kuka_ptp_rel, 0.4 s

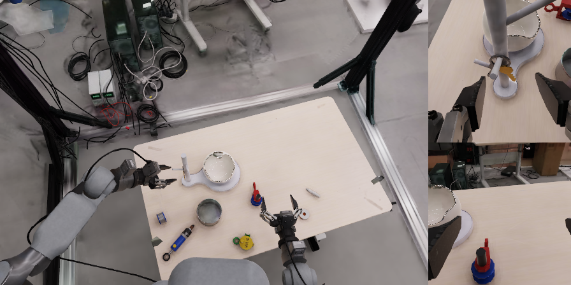R joints -101 76 35 127 12 -11 -4, 422 -213 186, 95 13 -27, 14 -99 2, 100. L joints 42 -27 4 -102 -39 25 40, 489 177 164, 39 -65 -65, -86 -50 -1, 50. Camera 35 15 1315, 46 1 -89, 6 -100 2

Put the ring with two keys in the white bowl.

L: PTP_REL {A1 -5.96, A2 -2.92, A3 3.61, A4 5.41, A5 4.10, A6 -1.82, A7 7.52}
L: GRIP(48.3)
